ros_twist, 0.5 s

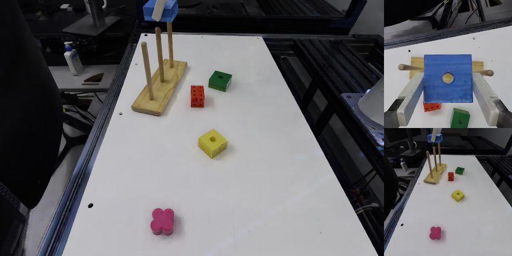R 625 -135 233, 40 -8 -91, -19 -98 0, 70. Camera 563 449 416, -2 -69 -72, -100 1 3

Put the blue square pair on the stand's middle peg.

twist: {linear: {x: 0.009, y: 0.000, z: -0.031}, angular: {x: -0.01, y: -0.01, z: 0.02}}
gripper: {position: 0.029}
